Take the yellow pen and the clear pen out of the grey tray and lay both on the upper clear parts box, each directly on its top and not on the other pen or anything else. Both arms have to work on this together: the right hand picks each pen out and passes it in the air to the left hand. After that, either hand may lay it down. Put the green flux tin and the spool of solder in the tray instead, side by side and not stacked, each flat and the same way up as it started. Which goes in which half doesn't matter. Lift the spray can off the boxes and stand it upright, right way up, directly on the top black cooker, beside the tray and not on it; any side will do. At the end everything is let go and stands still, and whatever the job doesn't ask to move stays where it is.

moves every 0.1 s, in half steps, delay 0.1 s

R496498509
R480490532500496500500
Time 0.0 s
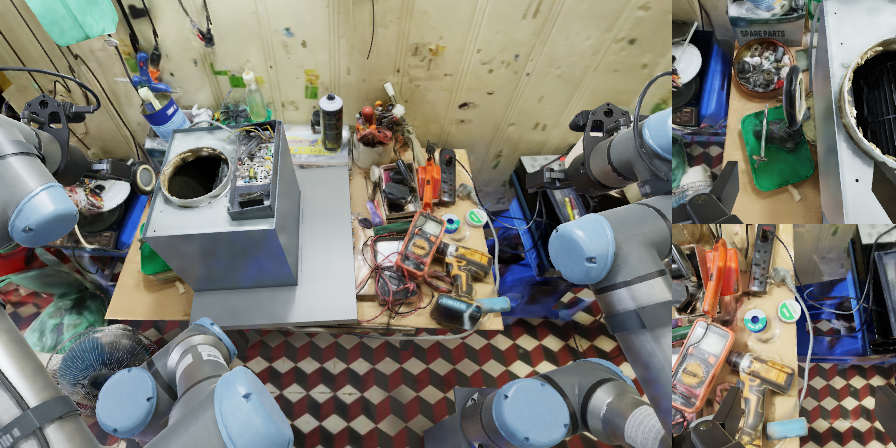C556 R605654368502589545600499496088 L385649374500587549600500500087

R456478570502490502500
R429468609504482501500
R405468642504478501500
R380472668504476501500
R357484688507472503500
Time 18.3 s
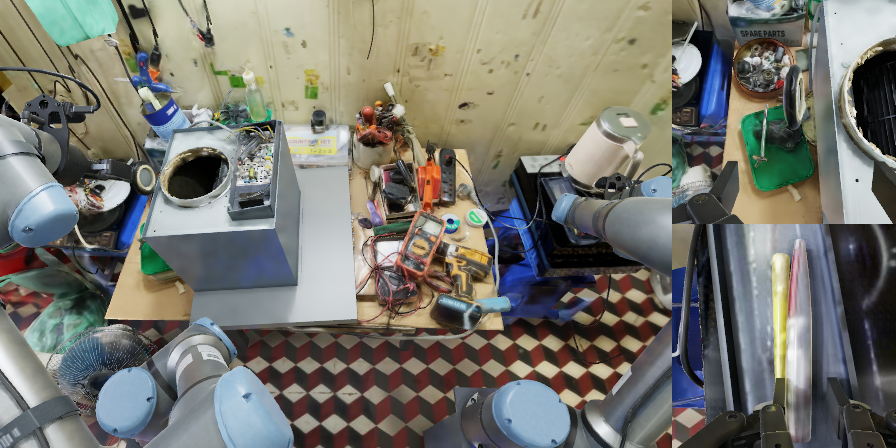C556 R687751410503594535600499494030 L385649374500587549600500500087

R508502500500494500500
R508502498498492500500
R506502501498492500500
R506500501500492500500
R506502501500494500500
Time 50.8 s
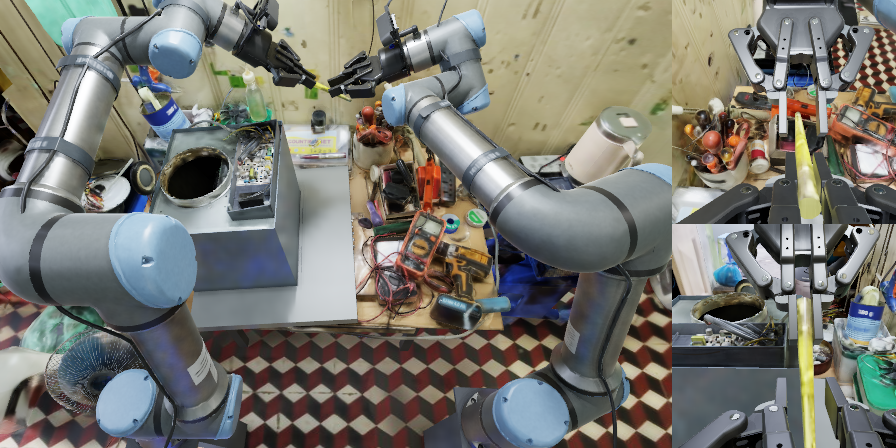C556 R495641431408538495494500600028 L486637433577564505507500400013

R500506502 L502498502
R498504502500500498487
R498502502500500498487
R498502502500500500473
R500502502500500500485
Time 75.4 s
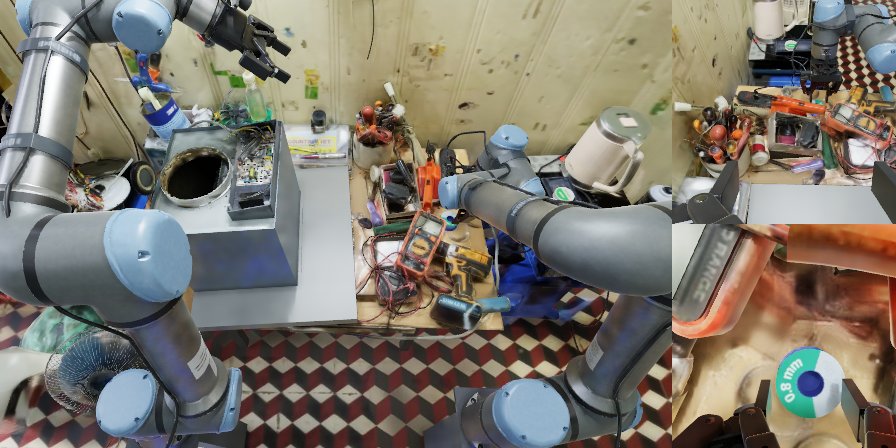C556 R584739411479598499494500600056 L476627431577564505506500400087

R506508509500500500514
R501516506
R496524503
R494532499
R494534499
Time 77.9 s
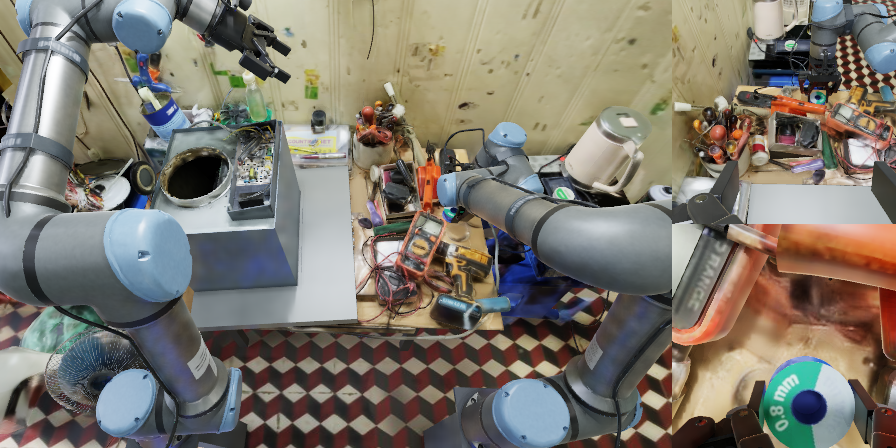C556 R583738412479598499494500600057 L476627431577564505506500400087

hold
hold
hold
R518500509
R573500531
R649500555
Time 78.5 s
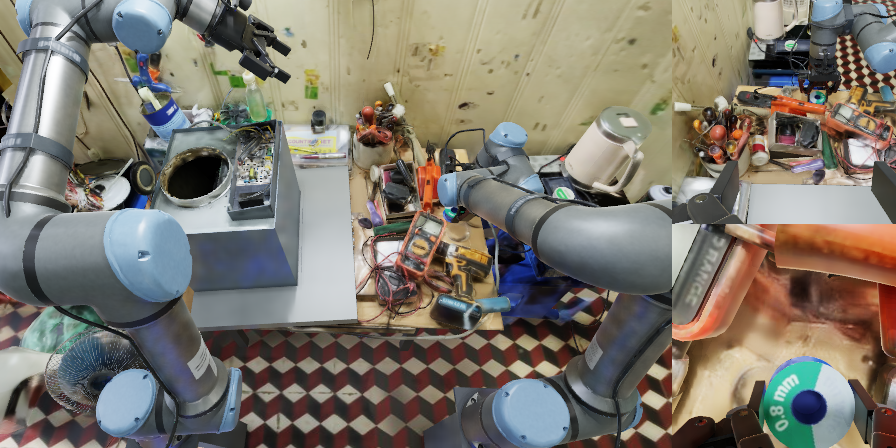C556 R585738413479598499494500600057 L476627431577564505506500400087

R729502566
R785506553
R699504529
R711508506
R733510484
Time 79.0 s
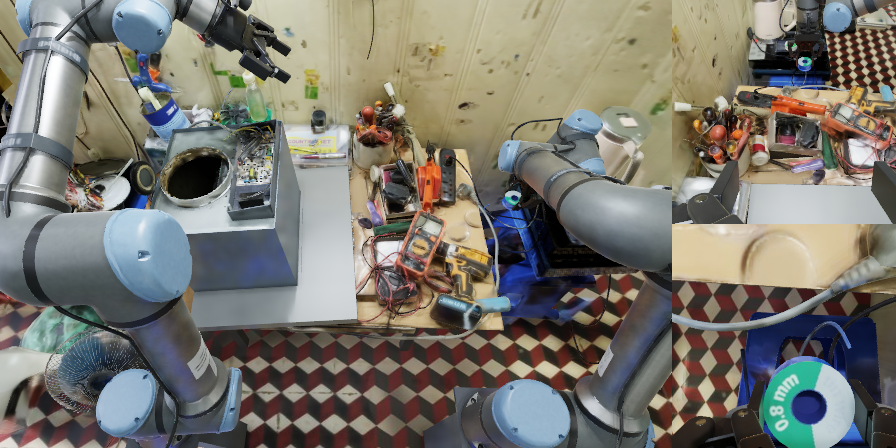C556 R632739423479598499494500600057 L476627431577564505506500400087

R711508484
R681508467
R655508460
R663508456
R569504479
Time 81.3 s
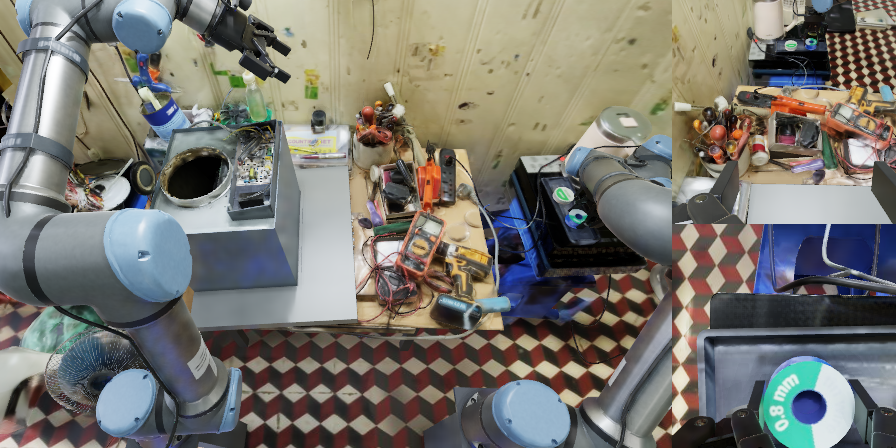C556 R683753415479598499494500600057 L476627431577564505506500400087

R500502500500498500514
R500502500500498500514
R500490500500500500514
R500476500500500500509
R500464500
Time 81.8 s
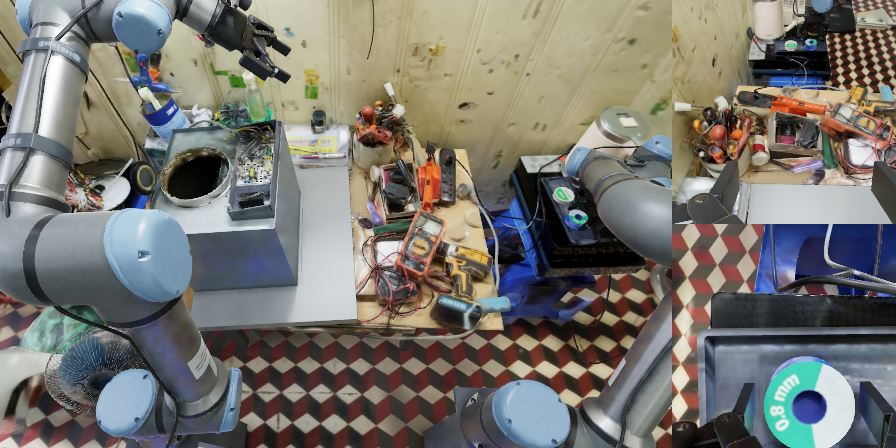C556 R683753415479598498493500600071 L476627431577564505506500400087

R500460502
R500462502500500500517
R500462502500500500517
R500462502502500500516
R500462502
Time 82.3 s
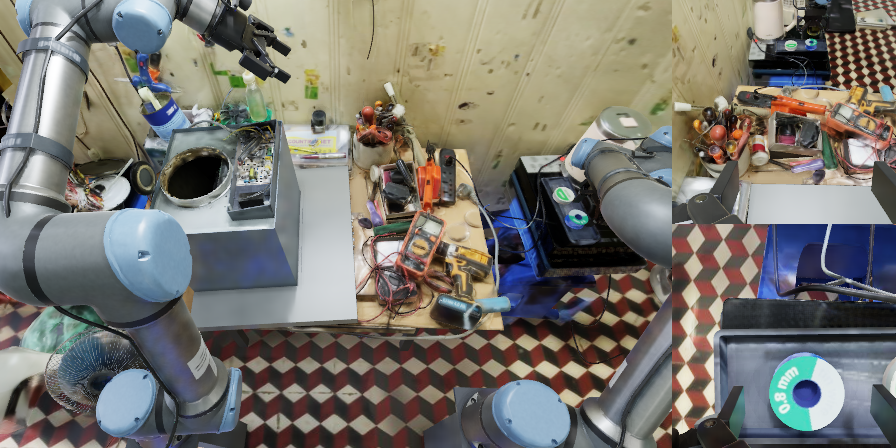C556 R683745415479598498493500600086 L476627431577564505506500400087

R500476502
R500490502
hold
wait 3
R498452502498504492500
R488350502499510476500
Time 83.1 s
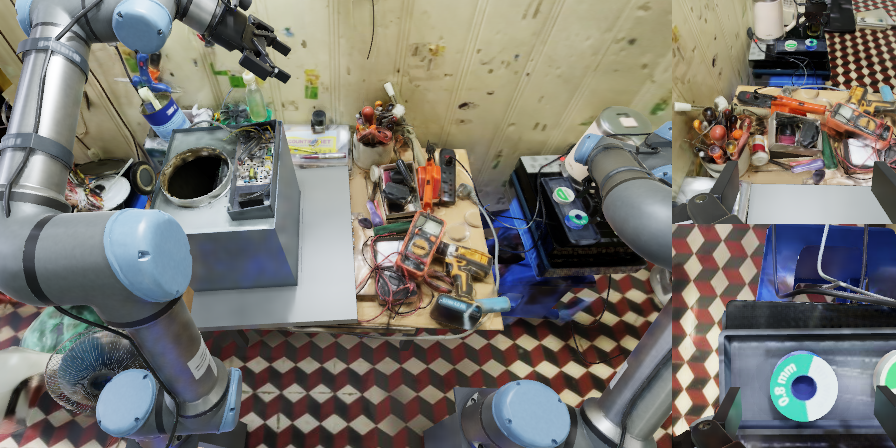C556 R683741415479598499493500600088 L476627431577564505506500400087

R477258494501516461500
R475270486503516463500
R486374489502510481500
R497466494
hold
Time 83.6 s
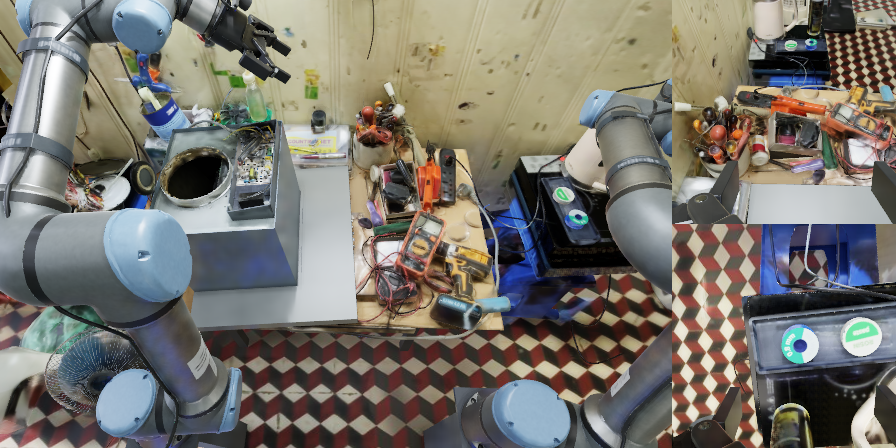C556 R679704414500600501502499600088 L476627431577564505506500400087

hold
hold
hold
hold
hold
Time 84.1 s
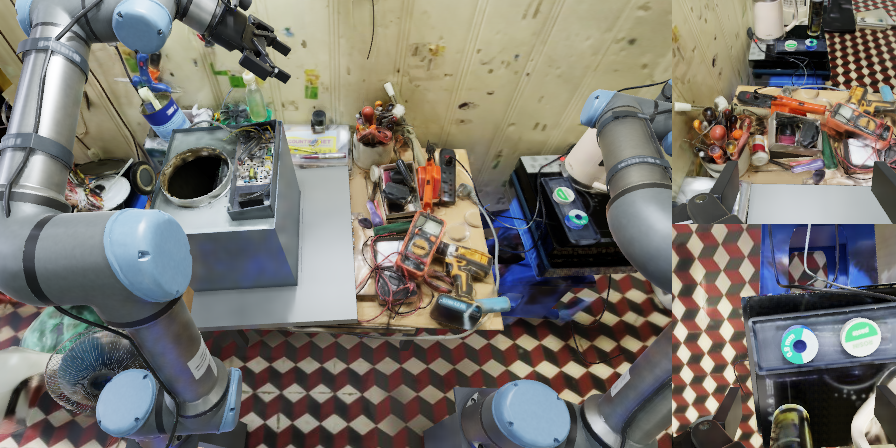C556 R679704414499600501502499600088 L476627431577564505506500400087

hold
hold
hold
hold
hold
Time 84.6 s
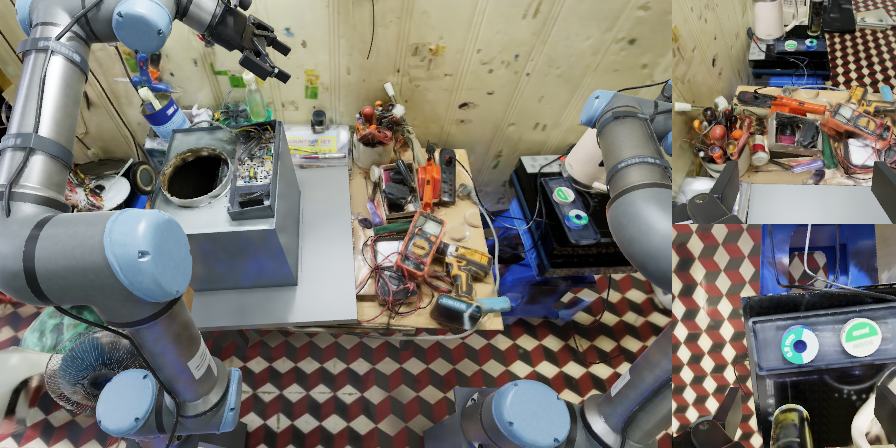C556 R679704414499600501502499600088 L476627431577564505506500400087

hold
hold
hold
hold
hold
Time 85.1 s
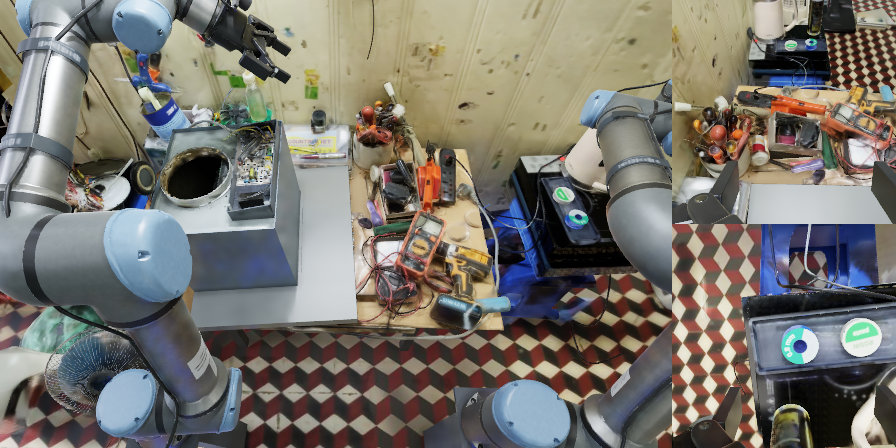C556 R679704414499600501502499600088 L476627431577564505506500400087

done
